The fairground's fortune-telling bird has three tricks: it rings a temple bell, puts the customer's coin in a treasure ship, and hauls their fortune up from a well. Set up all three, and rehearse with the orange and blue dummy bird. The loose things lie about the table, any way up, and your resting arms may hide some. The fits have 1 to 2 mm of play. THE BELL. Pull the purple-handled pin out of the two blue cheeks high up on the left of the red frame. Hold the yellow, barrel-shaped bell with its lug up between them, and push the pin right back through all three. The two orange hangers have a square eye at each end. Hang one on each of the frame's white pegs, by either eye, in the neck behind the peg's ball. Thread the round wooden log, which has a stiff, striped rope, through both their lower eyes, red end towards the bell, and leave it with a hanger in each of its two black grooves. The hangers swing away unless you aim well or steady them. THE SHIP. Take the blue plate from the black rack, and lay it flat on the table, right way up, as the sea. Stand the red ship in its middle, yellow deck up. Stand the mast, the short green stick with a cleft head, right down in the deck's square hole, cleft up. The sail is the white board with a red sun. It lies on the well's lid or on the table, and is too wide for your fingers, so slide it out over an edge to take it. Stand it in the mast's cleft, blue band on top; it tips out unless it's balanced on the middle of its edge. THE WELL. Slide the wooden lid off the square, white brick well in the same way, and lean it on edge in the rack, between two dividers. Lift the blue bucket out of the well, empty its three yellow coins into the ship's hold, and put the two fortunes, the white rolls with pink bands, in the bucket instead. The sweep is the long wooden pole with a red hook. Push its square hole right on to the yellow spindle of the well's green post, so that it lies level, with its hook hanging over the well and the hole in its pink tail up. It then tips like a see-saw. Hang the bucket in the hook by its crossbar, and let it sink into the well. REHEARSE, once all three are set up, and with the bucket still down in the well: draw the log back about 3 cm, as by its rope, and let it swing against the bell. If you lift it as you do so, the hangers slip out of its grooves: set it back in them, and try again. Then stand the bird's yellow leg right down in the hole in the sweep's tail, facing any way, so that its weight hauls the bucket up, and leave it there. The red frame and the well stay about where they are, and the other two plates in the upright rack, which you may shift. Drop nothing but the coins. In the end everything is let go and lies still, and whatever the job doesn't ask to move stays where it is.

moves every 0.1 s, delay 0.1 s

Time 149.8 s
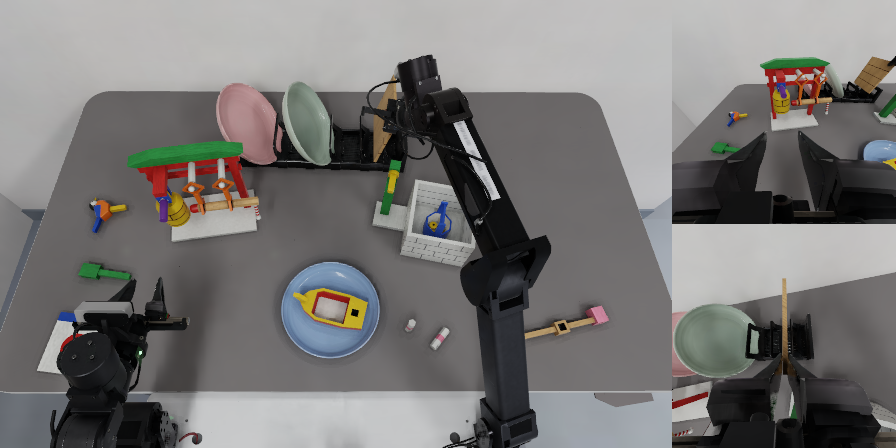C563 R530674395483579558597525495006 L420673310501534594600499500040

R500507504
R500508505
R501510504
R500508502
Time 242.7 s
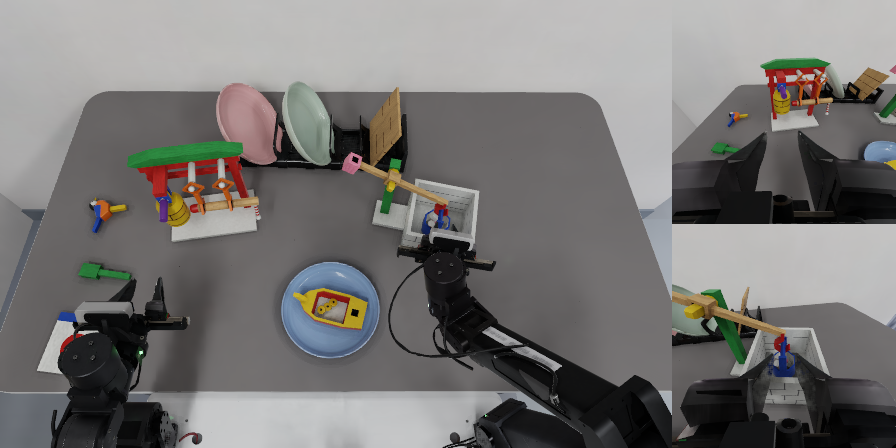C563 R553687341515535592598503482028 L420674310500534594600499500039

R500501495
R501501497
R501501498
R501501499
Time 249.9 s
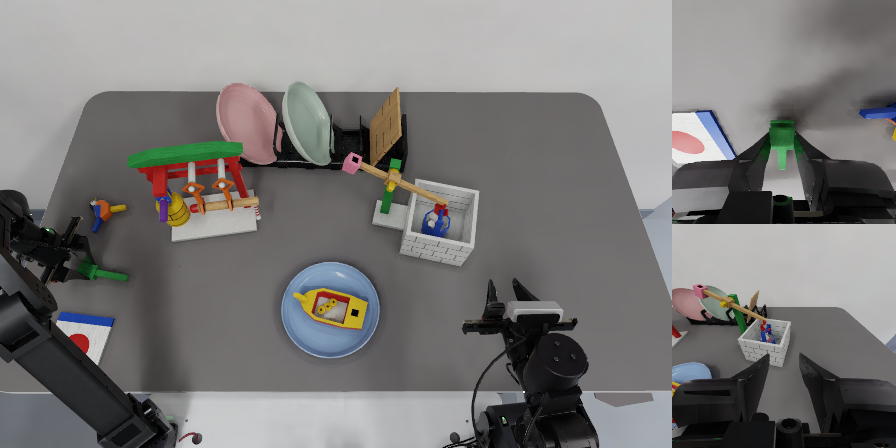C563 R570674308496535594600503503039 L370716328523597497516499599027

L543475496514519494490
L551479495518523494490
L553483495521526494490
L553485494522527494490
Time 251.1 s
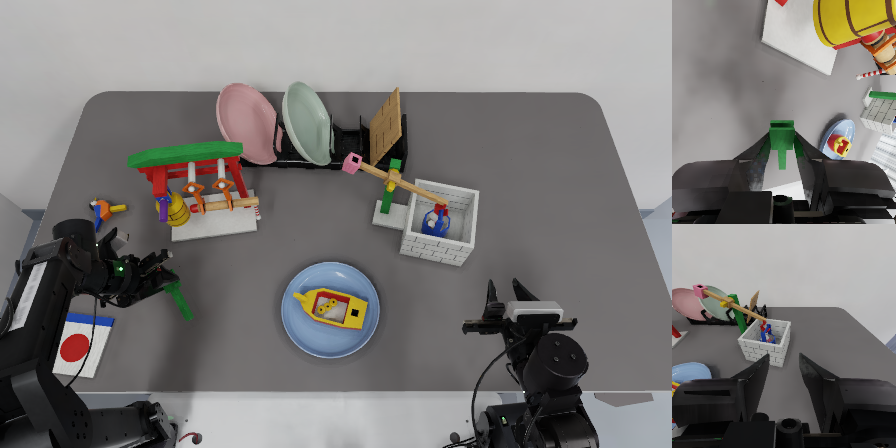C563 R570674308496535594600503503039 L422701318547585524580447529028

L547478495523527492490
L549478495523527491490
L550478494523527491490
L551480492523527490490
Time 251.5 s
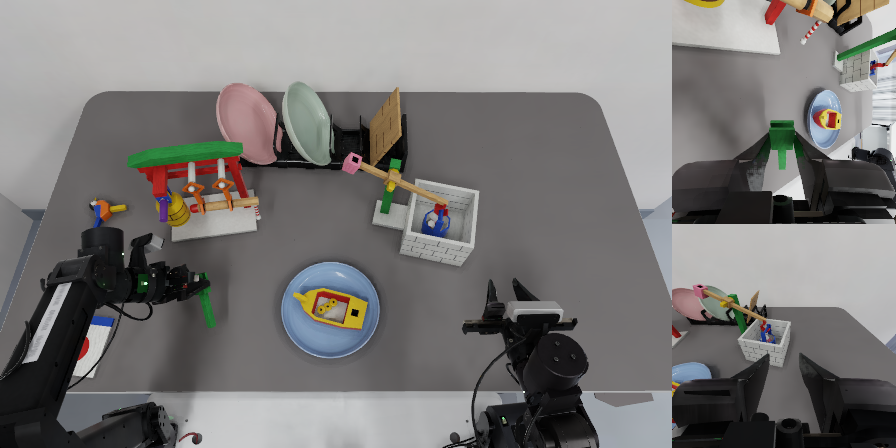C563 R570674308496535594600503503039 L439696315560575525579440488028

L552481491523527489490
L553481490523527487490
L554481490523527486490
L554481490522527486490
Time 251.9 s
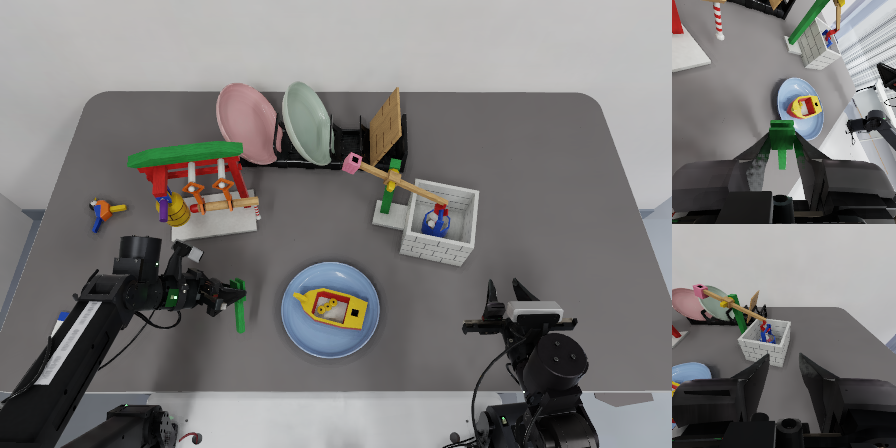C563 R570674308496535594600503503039 L458693311575564520563442449028

L554480490522527486490
L553479491522527485490
L552478492522527485490
L551477494523527485490
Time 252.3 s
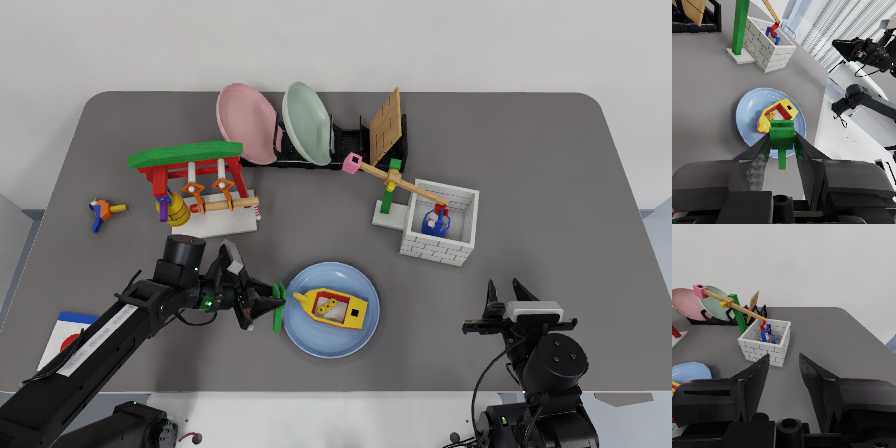C563 R570674308496535594600503503039 L477690308586551507535451420028

L550475496524527484490
L549475496524526483490
L549476495523526483490
L544481495521524484490
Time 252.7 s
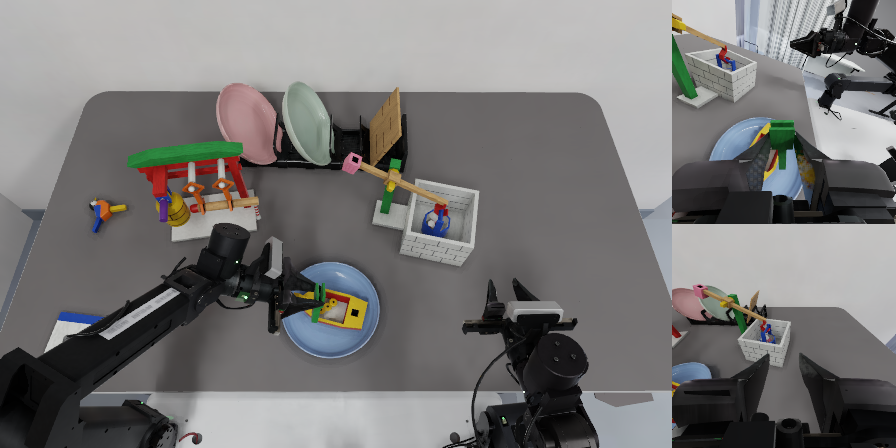C563 R570674308496535594600503503039 L496686308591539490502472404028

L538487494519522485490
L527494494514516488490
L519498494510512490490
L511498495506508493490
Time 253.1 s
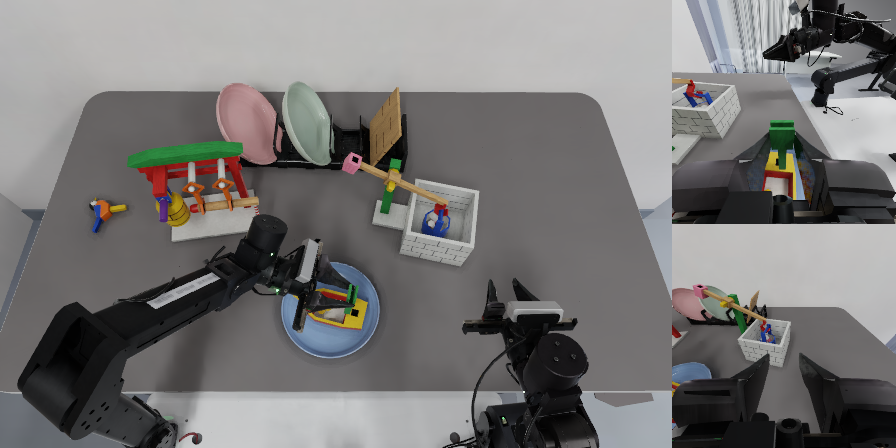C563 R570674308496535594600503503039 L509687308592532478479492403028

L505497496504506494490
L502493496502505495490
L502492496501504495490
L501490495501504495490
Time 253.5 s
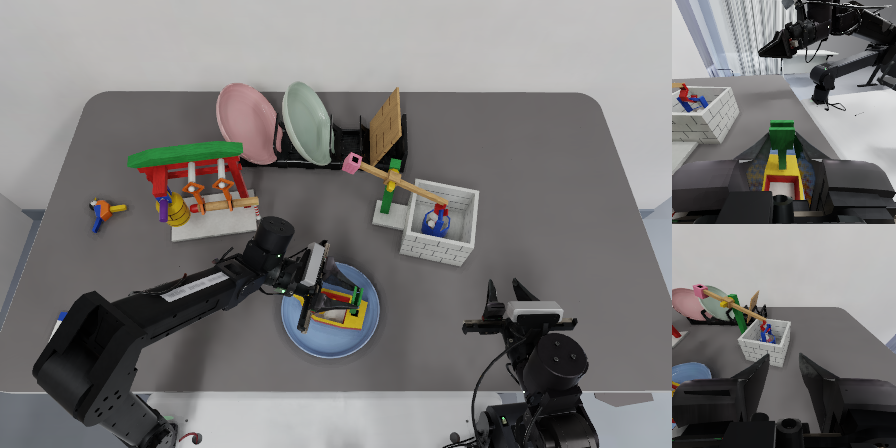C563 R570674308496535594600503503039 L511689308592532476476496403028

L501490496501504496490
L501490496500504496490
L501490495500504496490
L501493497500503497490
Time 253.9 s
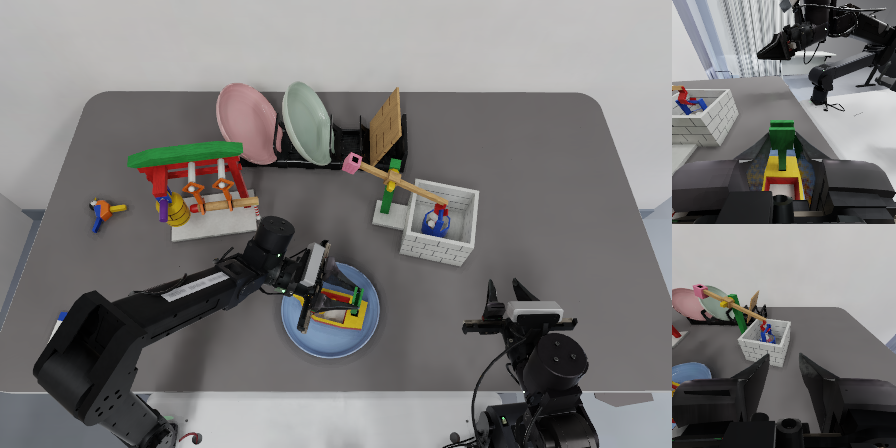C563 R570674308496535594600503503039 L511688307592530475475496403028

L501495499
L501496500
L500498499
hold
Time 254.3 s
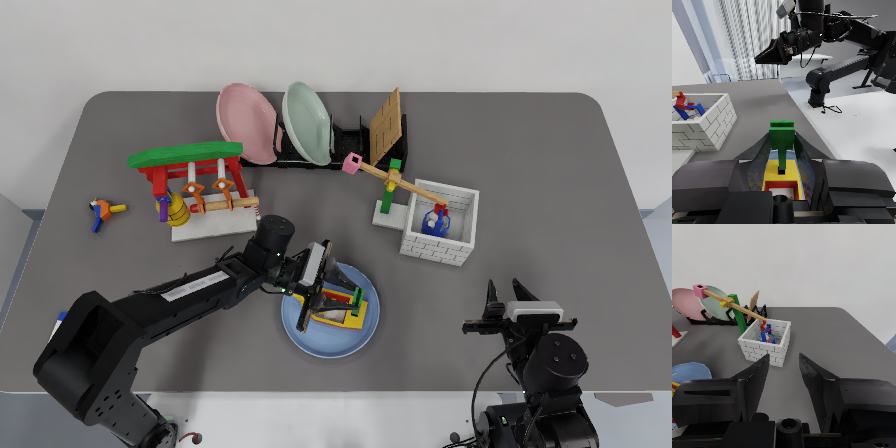C563 R570674308496535594600503503039 L511687307592528473473497404028

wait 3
L499503501
L499505501501499500490
L499506500
L500507502
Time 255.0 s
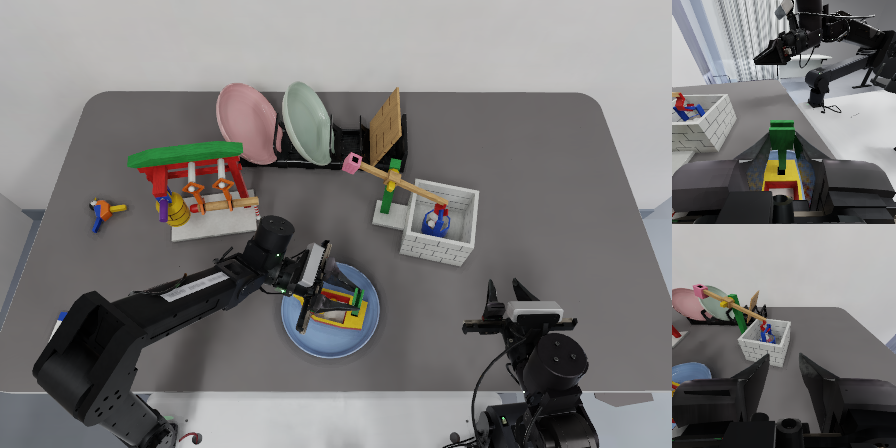C563 R570674308496535594600503503039 L511687306592528473472498404028

L500505502
L500504502
L500502502
L500502502
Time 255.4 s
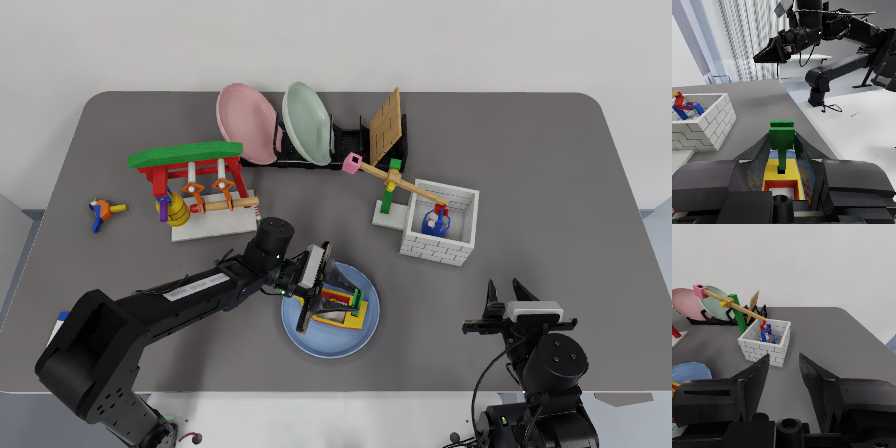C563 R570674308496535594600503503039 L511688306592528473472498404028

L500502502
L500502502
L500502501
hold
L500502501
L500502500
L500504500
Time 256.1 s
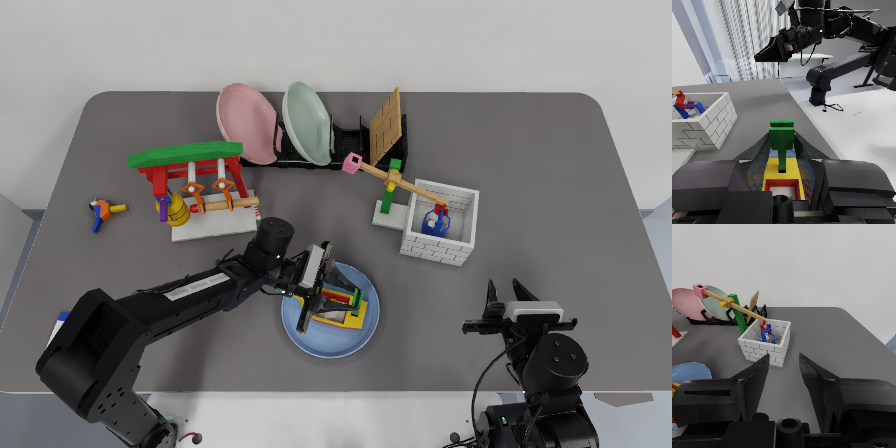C563 R570674308496535594600503503039 L511689307592528474473498404028

L500506500
L500508500
L500508500
L500505500
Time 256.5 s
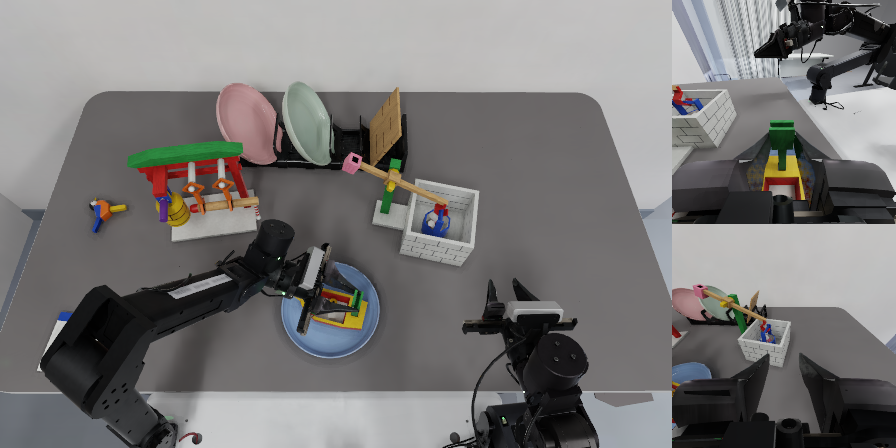C563 R570674308496535594600503503039 L511691307592528474473498404028

L500505500
L500507500
L499507500
L499506500
